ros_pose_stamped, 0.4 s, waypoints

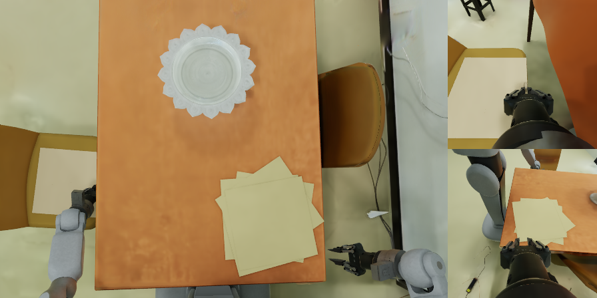R 217 -372 129, -3 51 -86, 100 8 2, 26. L 449 484 -274, 46 -5 -88, -8 -100 2, 8. Camera 443 5 1301, 10 -3 -99, -1 -100 3
right_pose: {position: {x: 0.2167, y: -0.3725, z: 0.1288}, orientation: {x: -0.651, y: -0.712, z: -0.184, w: 0.187}}
right_gripper: {position: 0.0265}
left_pose: {position: {x: 0.4492, y: 0.4840, z: -0.2743}, orientation: {x: 0.970, y: -0.038, z: 0.239, w: 0.018}}
left_gripper: {position: 0.0085}

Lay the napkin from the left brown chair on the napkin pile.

right_pose: {position: {x: 0.2448, y: -0.4450, z: 0.1476}, orientation: {x: -0.677, y: -0.682, z: -0.196, w: 0.194}}
right_gripper: {position: 0.0273}
left_pose: {position: {x: 0.4520, y: 0.4952, z: -0.2376}, orientation: {x: 0.970, y: -0.038, z: 0.241, w: 0.017}}
left_gripper: {position: 0.0000}
